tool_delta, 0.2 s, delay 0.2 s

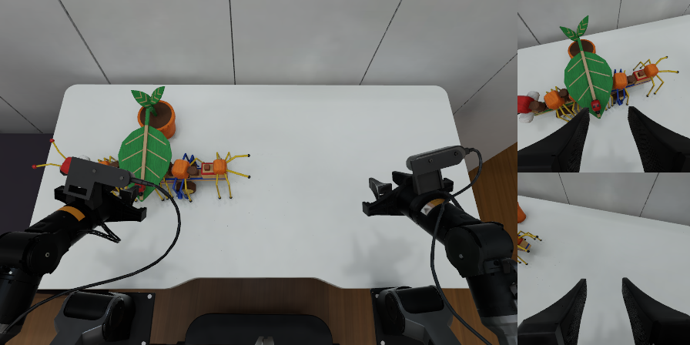R 252 599 228, -21 71 68, 96 2 28, 42. L -261 613 218, 18 73 66, 97 0 -26, 45. Camera 854, 1 93 38, 100 -1 0

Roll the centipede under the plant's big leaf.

R495506500498501500501 L506500496500505500501
